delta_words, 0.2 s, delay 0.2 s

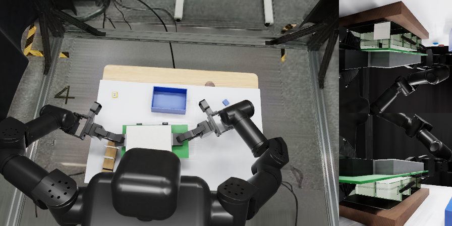R 61 1167 270, -91 1 -40, 0 100 0, 29. L -190 1167 265, 94 1 -34, 0 -100 -1, 29. Camera 1252, 1 95 32, 100 -1 0

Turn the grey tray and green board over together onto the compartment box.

R down 3 near 1 tipnear 1 close 17 L right 1 down 2 near 1 tipaway 0 close 14
